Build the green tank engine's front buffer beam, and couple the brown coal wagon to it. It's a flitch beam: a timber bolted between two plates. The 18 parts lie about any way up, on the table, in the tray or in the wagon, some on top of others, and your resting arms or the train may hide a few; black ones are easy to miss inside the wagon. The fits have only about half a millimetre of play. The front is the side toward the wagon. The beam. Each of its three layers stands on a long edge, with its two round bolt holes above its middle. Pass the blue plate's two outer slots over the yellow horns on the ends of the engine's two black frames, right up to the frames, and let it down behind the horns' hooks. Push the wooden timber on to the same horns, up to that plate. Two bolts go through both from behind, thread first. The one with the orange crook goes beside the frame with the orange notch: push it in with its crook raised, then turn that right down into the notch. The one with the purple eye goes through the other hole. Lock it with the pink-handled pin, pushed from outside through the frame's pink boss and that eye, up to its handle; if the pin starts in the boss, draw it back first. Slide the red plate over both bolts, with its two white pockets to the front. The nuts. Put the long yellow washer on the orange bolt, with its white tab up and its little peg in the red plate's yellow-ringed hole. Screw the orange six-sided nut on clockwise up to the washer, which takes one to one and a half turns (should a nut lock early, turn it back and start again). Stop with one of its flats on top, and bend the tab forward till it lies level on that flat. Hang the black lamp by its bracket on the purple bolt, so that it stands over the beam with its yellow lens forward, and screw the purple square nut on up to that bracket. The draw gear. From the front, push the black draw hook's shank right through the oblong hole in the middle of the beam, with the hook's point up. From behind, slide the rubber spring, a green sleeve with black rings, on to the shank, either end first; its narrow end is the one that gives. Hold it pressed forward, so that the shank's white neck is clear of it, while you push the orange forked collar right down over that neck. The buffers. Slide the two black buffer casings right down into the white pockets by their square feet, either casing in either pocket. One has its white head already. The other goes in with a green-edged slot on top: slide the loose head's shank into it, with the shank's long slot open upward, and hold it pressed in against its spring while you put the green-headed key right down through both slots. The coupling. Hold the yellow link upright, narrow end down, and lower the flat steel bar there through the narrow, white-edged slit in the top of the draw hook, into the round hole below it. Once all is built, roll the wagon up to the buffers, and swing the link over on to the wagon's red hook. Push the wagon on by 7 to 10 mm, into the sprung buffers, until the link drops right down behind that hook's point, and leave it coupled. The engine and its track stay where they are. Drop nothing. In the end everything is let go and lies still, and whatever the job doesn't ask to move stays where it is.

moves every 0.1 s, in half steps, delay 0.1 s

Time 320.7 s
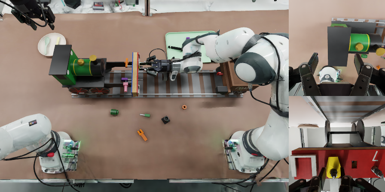C569 R491723385400497497503502400029e601626336 L391651389499600499600501503070e388591270

R472502500
R500500500500500500490
hold
R506500500
R506500500
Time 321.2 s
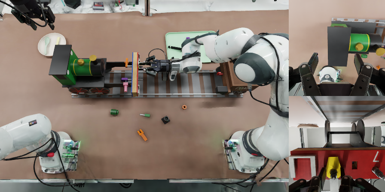C569 R490723385400497497503503400029e600626336 L391651389499600499600502503070e388591270

R506500500
R506500500500500500516
R506500500500500500516
R506500500500500500516
R506500500500500500512
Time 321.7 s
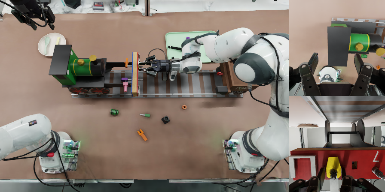C569 R490723385400497497503503400039e600626336 L391651389499600499600502503070e388591270

R506498500
R506496502
R506496500
R506496500
R504496498
